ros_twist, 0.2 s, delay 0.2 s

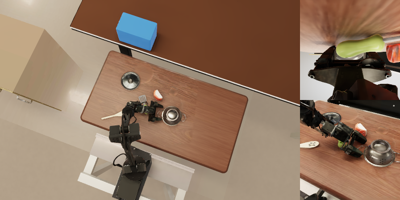R 273 -26 17, 16 -87 -47, 98 18 1, 51. Camera 115 -35 1076, 19 7 -98, 32 -95 0

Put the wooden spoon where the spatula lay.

twist: {linear: {x: -0.064, y: 0.177, z: 0.065}, angular: {x: 0.75, y: 0.40, z: 0.12}}
gripper: {position: 0.052}
